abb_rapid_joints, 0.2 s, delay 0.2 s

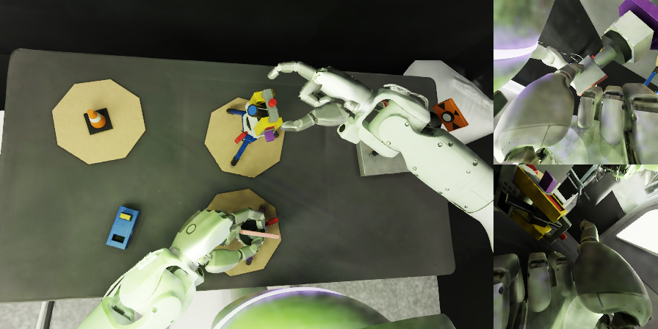R joints 86 -46 -3 85 -52 2 16, 520 -38 284, -9 87 -48, -99 -12 -3, 84, tips -62 -41 201, -62 -141 200, -29 -73 101, -9 -77 96, 11 -85 87. L joints -1 -58 62 132 -84 -1 -1, 280 18 225, -12 -92 -37, 99 -12 -3, 11, tips -41 86 191, -42 106 192, -23 80 98, -2 81 92, 15 86 84. Camera 324 163 857, 14 -20 -97, -11 -98 19
T_ROB_R: MoveAbsJ [85.7,-46.4,-3.0,85.1,-52.1,2.0,16.1], vmax, fine, tool0;
T_ROB_R: g_MoveTo 83.9;
T_ROB_R: Set_thumb [-62.3,-41.3,201.0];
T_ROB_R: Set_index [-62.4,-140.9,200.3];
T_ROB_R: Set_middle [-29.1,-73.5,100.8];
T_ROB_R: Set_ring [-9.0,-76.8,96.0];
T_ROB_R: Set_little [10.5,-84.5,87.1];
T_ROB_L: MoveAbsJ [-0.9,-57.9,61.7,131.9,-84.1,-1.0,-0.9], vmax, fine, tool0;
T_ROB_L: g_MoveTo 11.4;
T_ROB_L: Set_thumb [-40.7,86.3,191.2];
T_ROB_L: Set_index [-42.0,106.2,191.6];
T_ROB_L: Set_middle [-23.2,80.1,98.2];
T_ROB_L: Set_ring [-2.3,81.1,92.5];
T_ROB_L: Set_little [15.0,85.7,84.0];

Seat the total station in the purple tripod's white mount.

T_ROB_R: MoveAbsJ [82.9,-46.5,-0.3,83.9,-49.2,4.2,15.5], vmax, fine, tool0;
T_ROB_R: g_MoveTo 86.1;
T_ROB_R: Set_thumb [-62.2,-41.7,201.1];
T_ROB_R: Set_index [-62.2,-140.3,200.4];
T_ROB_L: MoveAbsJ [-0.9,-58.1,61.3,131.7,-84.4,-0.5,-1.7], vmax, fine, tool0;
T_ROB_L: g_MoveTo 0.0;
T_ROB_L: Set_thumb [-40.8,86.0,191.4];
T_ROB_L: Set_index [-41.9,106.0,191.6];
T_ROB_L: Set_ring [-2.3,81.2,92.4];
